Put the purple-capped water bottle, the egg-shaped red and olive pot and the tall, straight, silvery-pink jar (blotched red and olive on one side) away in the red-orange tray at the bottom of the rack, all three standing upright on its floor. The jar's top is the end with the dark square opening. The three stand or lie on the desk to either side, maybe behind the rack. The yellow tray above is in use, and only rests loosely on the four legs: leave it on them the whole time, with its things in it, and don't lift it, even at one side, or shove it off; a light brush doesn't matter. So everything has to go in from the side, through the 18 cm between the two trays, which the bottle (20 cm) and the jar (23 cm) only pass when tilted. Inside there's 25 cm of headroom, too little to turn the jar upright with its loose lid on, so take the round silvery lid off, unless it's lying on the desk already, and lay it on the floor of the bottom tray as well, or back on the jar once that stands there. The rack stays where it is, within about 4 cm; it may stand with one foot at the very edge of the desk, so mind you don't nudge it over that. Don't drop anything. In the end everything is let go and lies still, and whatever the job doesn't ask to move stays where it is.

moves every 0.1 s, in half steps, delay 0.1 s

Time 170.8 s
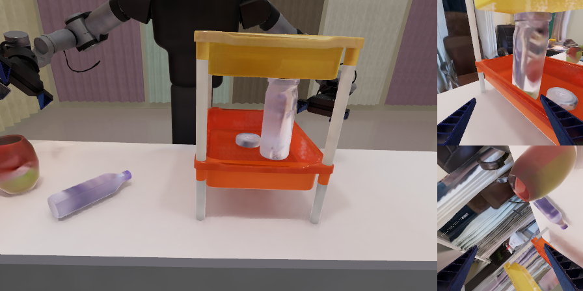C524 R371546424543533416546572551104e364506540 L575556444439503421420496560100e588515547

R475574484532536432500e512528475
R479570489528532438500e510524475
R481566491526528446500e510520477
R484560495523524455500e509518481
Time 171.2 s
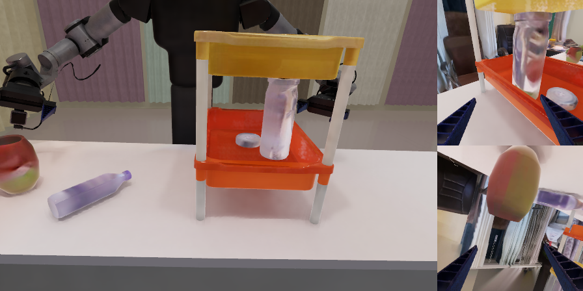C524 R365562421536532413587522544104e366512534 L575556444439503421420496560100e588515547

R486546495518520465500e507514484
R490536497514514475500e505510488
R494522498507508484500e505506490
R498510500502504494500e502504496
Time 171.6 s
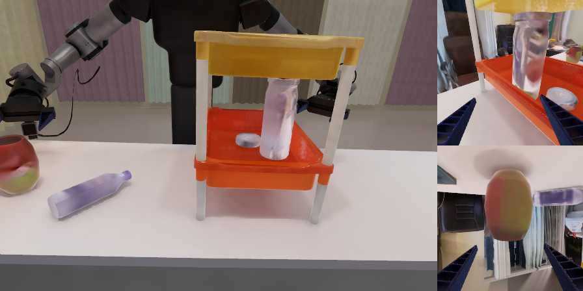C524 R363569420533534412593502536104e367514532 L575556444439503421420496560100e588515547

hold
hold
hold
hold
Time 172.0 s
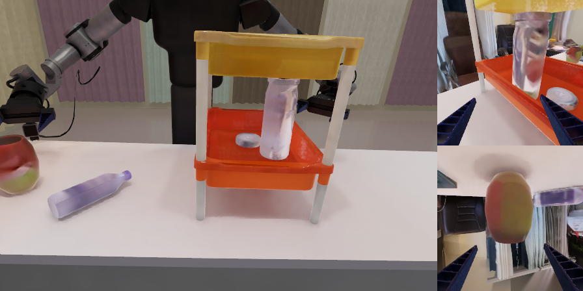C524 R363569420533534412594500535104e367515531 L575556444439503421420496560100e588515547

R505500480
R513498461
R520504443
R524516437
R517512459
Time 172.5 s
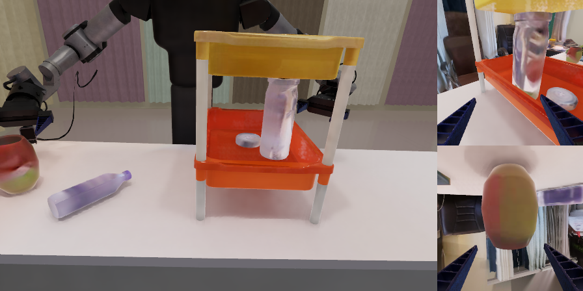C524 R367570410533534412594500535104e369516524 L575556444439503421420496560100e588515547

R512512469
R510518465
R514520465
R510518477
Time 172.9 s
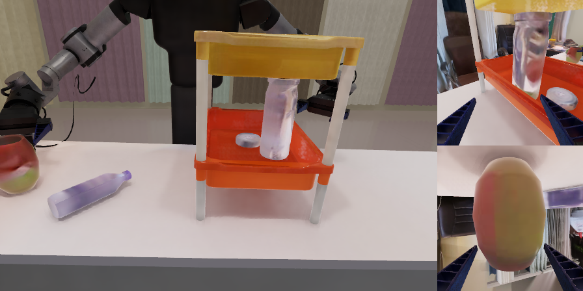C524 R369573403533534412594500535104e371519517 L575556444439503421420496560100e588515547

R503518486
R503514490
R500508496500500500460
R502502498500500500460
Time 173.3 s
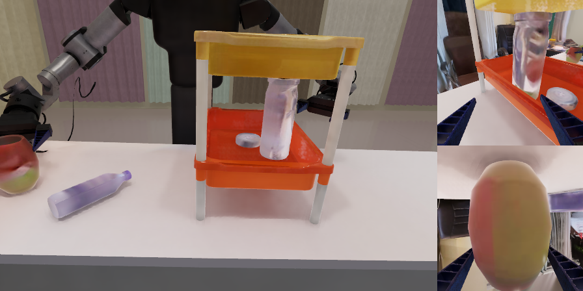C524 R370576401533534412594500535103e373520513 L575556444439503421420496560100e588515547

R500502500500500500460
R500502500500500500460
R500502500500500500460
R502494500
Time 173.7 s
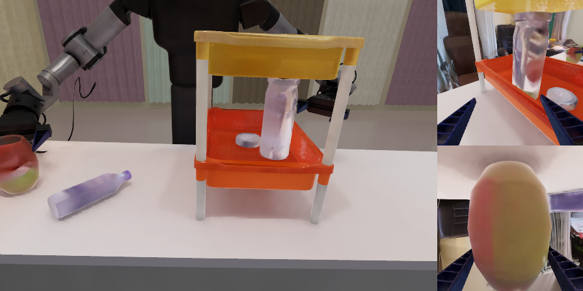C524 R370576401533534412594500535101e373520513 L575556444439503421420496560100e588515547

R502486500
R500466500
R500448498
R502438496
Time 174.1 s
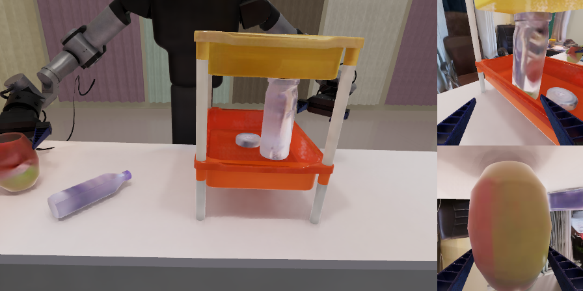C524 R370573402532535412594499534101e371519516 L575556444439503421420496560100e588515547

R502436496
R500456496
R502478496
R502492498
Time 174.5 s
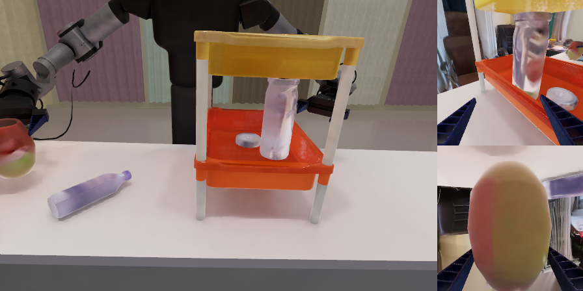C524 R370565402533535412594500535101e367514520 L575556444439503421420496560100e588515547

R500492496
R500492496
R500492496
R500492496
R500494496
R500496498
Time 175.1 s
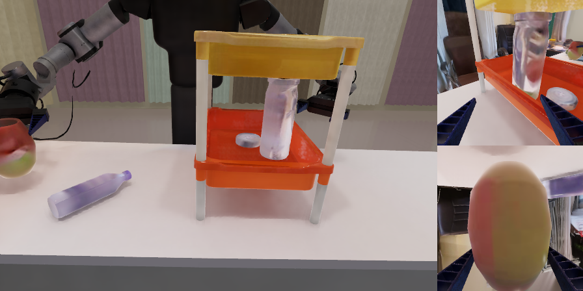C524 R370564401533534412594500535101e367514520 L575556444439503421420496560100e588515547

hold
hold
hold
R531496492500494498490e503502490
R616486469497476490490e514514469
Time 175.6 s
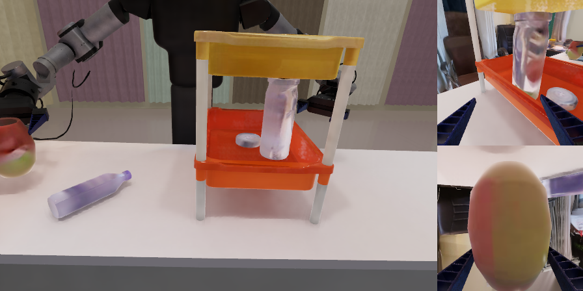C524 R371564401534534412593499536101e369515517 L575556444439503421420496560100e588515547

R730464449493454482490e532528440
R824434453490436475490e547534419
R712446476491458485490e531518448
R723434498491454489490e538514440
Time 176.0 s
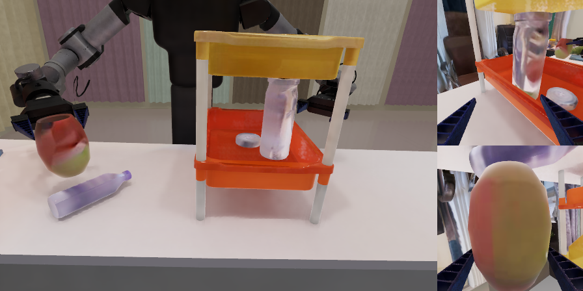C524 R415555393562524426578491562101e374519508 L575556444439503421420496560100e588515547

R777420522491440491490e553512421
R725420527489452489490e544510439
R676430542488460497490e537500448
R669444551492460501490e542496445
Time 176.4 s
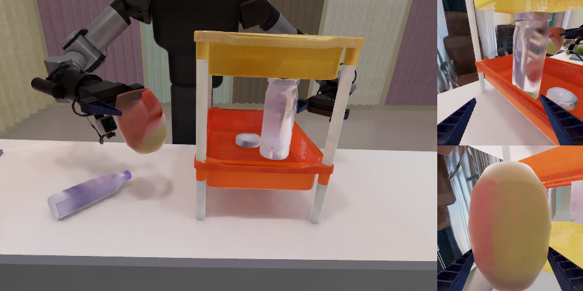C524 R458542396584516448553492584101e382521496 L575556444439503421420496560100e588515547

R665432559490460495490e541498451
R563476524494484500490e517498479
R510502505
hold
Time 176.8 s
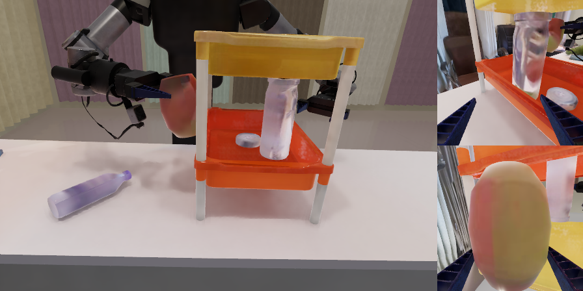C524 R480533404592514464536496593101e387520489 L575556444439503421420496560100e588515547

hold
R504502502
R504502502
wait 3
R530498500504500498490
R560498500506500496490
R578494505506496494490
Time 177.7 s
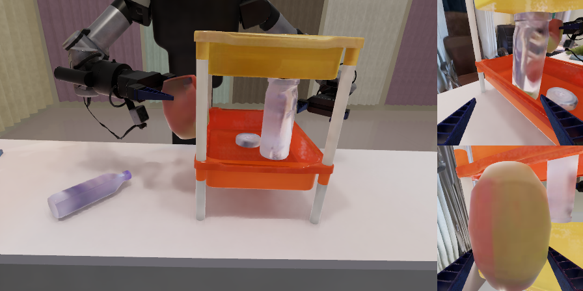C524 R486533404593513465537493593101e389521487 L575556444439503421420496560100e588515547

R548498503
R544502499502500498490
R556504498504502500490
R546500505
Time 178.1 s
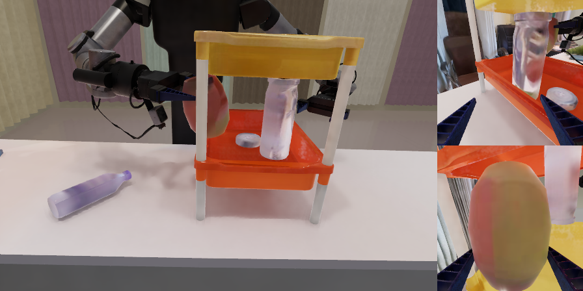C524 R496533404593512465536490593101e394522485 L575556444439503421420496560100e588515547

R530508502500498504490
R528520498502500506490
R534526500501498508490
R530532500499498510490
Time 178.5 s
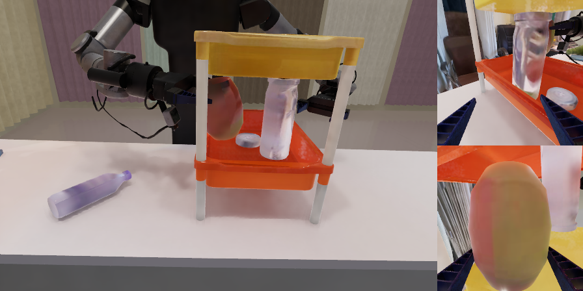C524 R504535405593515467535489593101e398521482 L575556444439503421420496560100e588515547

R528544498499500514490
R530552500499498518490
R524548502499498516490
R518542499497498514490
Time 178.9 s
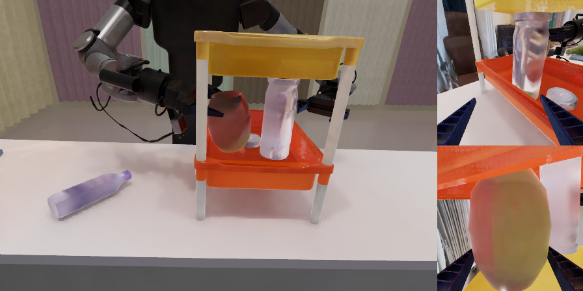C524 R510544405591525468535494594101e402520478 L575556444439503421420496560100e588515547

R508526499497500510490
R506522498497500508490
R504524498497500510490
R504528498497498510490
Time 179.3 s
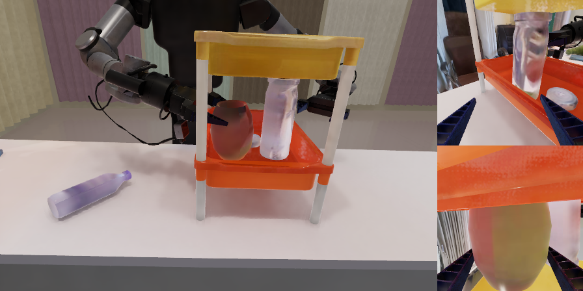C524 R512549405590530468534497594101e404519477 L575556444439503421420496560100e588515547

R504522498497498508490
R502520496500500506490
R502512498
R500510496
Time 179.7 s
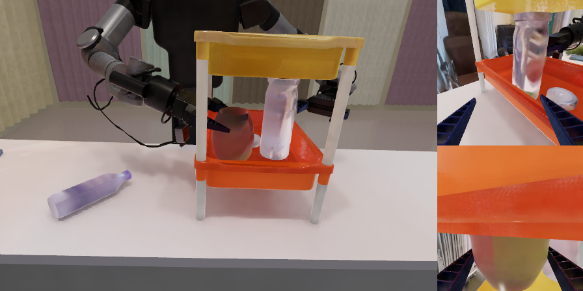C524 R513553405589534469533499594101e405519476 L575556444439503421420496560100e588515547

R502510496498502502490
R502510498
R502508500
R502510500
